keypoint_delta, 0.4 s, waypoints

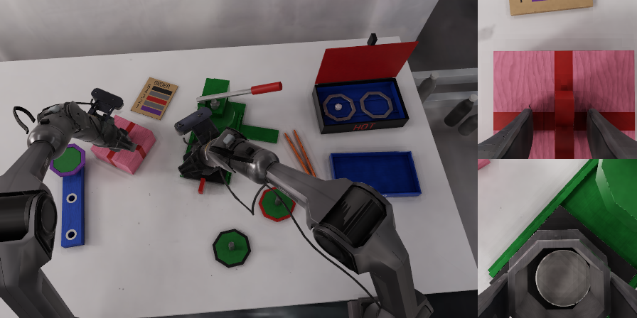R -80 795 382, -27 89 38, 84 2 54, 64. L -293 797 430, 15 93 33, 90 1 -45, 38. Camera 860, 0 91 42, 100 0 0

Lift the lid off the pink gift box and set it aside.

R500500500510501506490500494 L502500499498499503506501499
